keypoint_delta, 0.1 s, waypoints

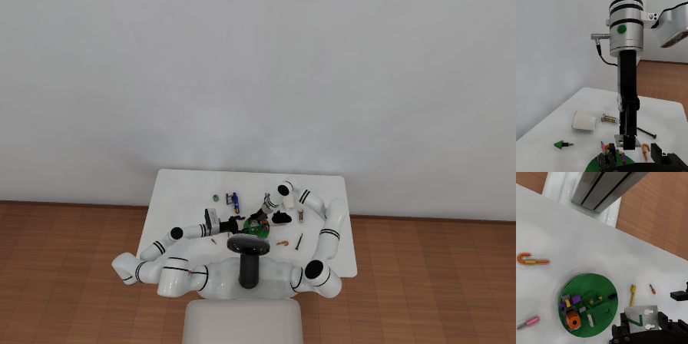R -1 1264 456, -40 91 -13, -86 -42 -29, 45. L -53 1246 438, 85 43 30, 33 0 -94, 51. Camera 1473, 1 86 50, 100 -1 0

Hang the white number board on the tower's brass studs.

R499499500492496497511506503 L511504504501501500501500500
